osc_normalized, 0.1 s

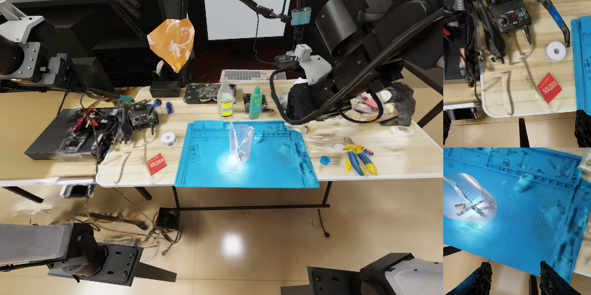R 300 -155 237, 42 24 -88, 36 -93 -8, 38. L 279 358 317, 49 2 -87, 2 -100 -1, 94. Camera -23 -31 511, 62 10 -78, 10 -99 -5

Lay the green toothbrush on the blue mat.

[0.002, 0.073, -0.030, 0.003, 0.002, 0.039, 0.19, 0.000, 0.000, 0.000, 0.000, 0.000, 0.000, -1.00]
